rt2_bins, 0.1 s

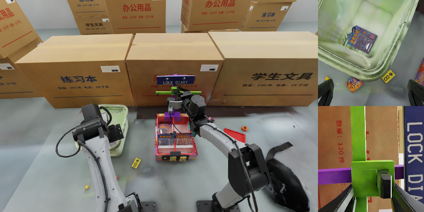R 499 -36 322, 94 35 2, 0 -4 100, 48. L 247 313 273, 42 17 -89, 38 -92 0, 95. Camera -71 69 822, 68 1 -73, -1 -100 -2

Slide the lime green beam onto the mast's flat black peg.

0 127 128 128 128 128 127 153 128 128 128 128 128 128 6
